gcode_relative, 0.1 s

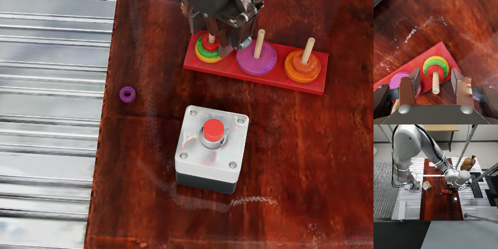R 590 -117 41, -4 -5 -100, 74 -67 0, 44. Camera 597 267 552, 3 -45 -89, -100 -7 0

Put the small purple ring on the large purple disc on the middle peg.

G91 G1 X2.6 Y-0.4 Z7.2 A0.0 B0.0 C0.0 S43.8
